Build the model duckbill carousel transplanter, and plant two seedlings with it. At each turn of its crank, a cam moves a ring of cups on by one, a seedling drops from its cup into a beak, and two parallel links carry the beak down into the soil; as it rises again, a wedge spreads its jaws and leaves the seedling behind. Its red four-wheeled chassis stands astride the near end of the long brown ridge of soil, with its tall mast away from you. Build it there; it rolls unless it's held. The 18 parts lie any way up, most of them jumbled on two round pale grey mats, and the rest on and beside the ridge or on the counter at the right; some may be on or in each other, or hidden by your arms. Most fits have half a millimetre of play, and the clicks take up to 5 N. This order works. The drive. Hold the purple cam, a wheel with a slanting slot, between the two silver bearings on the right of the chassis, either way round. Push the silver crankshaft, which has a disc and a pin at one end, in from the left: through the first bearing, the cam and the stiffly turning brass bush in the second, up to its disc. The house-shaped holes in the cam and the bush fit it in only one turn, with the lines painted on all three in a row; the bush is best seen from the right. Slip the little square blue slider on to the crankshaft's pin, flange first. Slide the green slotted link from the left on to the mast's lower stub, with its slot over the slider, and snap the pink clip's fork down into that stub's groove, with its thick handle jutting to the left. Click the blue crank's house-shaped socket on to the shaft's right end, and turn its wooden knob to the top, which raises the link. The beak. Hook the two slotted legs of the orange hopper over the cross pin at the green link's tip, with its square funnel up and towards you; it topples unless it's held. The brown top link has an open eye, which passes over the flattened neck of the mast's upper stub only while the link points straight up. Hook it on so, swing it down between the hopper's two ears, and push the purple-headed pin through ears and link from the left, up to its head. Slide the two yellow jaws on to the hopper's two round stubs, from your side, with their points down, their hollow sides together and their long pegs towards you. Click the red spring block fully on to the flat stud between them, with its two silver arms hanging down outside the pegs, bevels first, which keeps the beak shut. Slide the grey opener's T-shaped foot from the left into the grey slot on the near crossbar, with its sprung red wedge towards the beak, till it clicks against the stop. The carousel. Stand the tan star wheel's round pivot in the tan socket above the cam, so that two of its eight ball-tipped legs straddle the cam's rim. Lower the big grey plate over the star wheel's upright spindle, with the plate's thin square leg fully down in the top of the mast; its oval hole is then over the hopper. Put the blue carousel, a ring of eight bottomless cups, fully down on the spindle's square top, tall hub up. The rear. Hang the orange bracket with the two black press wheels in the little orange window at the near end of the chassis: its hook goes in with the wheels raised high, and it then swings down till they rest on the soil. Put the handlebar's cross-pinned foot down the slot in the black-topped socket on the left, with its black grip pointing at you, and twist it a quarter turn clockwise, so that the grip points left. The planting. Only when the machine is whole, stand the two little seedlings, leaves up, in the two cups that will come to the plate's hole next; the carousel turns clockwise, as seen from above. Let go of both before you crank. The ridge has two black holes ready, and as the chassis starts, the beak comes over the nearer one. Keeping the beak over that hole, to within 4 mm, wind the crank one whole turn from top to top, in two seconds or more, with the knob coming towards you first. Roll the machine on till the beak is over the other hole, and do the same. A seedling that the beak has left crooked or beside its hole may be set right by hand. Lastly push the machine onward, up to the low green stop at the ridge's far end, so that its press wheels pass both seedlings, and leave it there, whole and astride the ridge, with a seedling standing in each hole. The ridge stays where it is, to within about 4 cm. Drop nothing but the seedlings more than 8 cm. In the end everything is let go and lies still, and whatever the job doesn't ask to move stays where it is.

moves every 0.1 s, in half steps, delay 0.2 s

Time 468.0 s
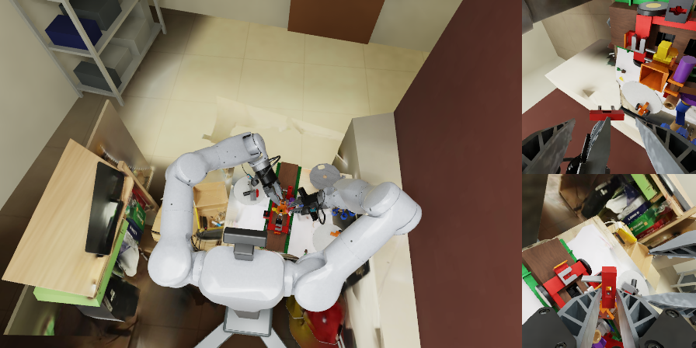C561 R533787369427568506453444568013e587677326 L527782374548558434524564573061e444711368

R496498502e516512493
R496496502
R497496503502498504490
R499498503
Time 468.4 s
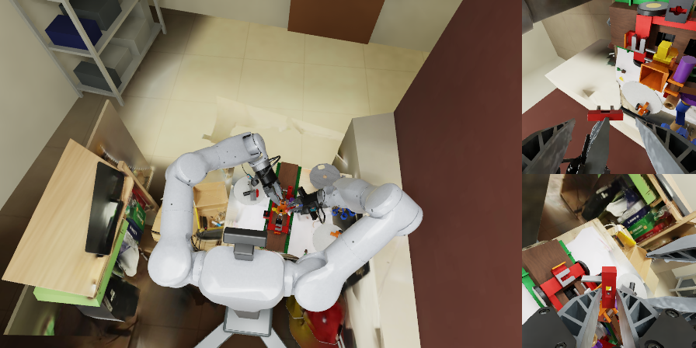C561 R532786369426567504452443567013e588678325 L527782374548558434524564573061e444711368

R499498503501498502490
hold
Re512508492
Re512508492
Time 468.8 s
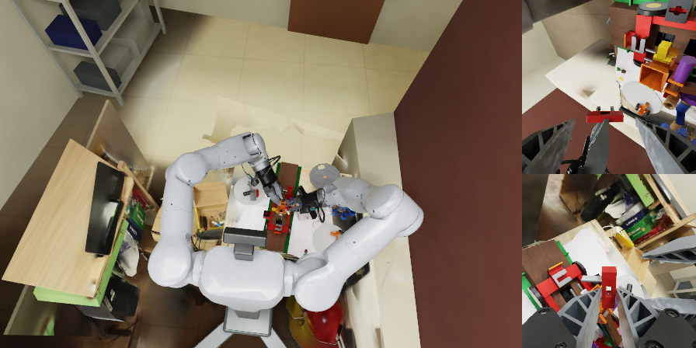C561 R532786370425566504452442565013e589679325 L527782374548558434524564573061e444711368

hold
hold
hold
L503504497
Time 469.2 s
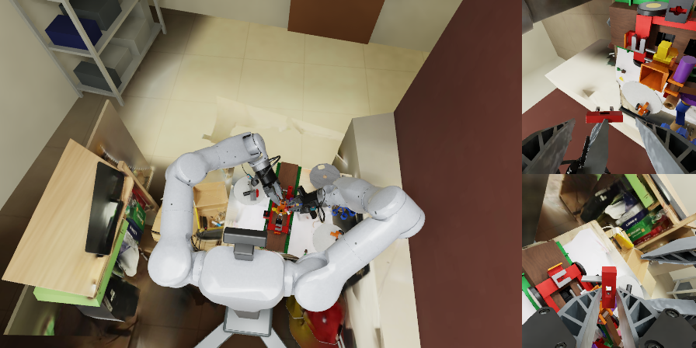C561 R532785370425566503452441565013e590679324 L527782374548558434524564573061e444711368

L507506490
L508508488
L508506488
L508504490
L508504490499498498500
L507504490
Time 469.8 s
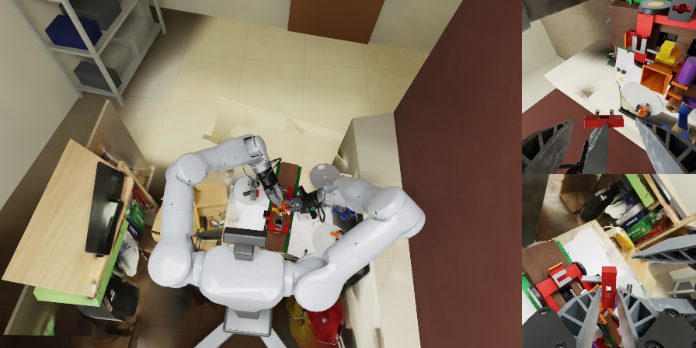C561 R532786370425566504452442565013e590680324 L529784373548558434524564573061e444711368

L503504492
L504502494
L505500496
L505502496
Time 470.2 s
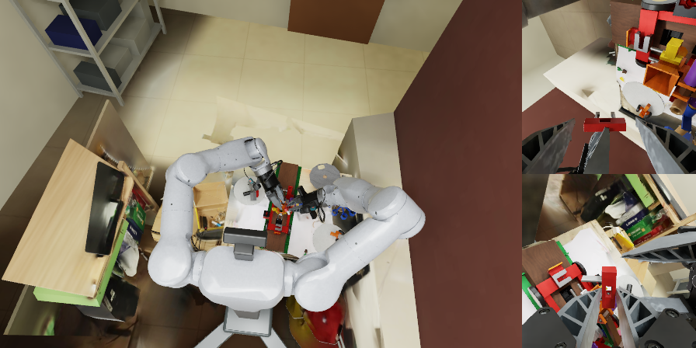C561 R532786370425566504452442565013e591680324 L530785371549557434524564573061e444712368

L505502496
L506502493
L506502493
L505504491
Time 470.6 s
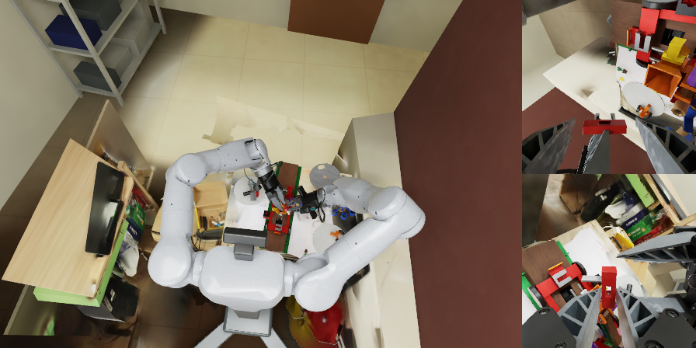C561 R532786370425566503452442565013e591680324 L530785370549557434524564573061e444712368

L507504490
L507504492
L506502493
L503500497
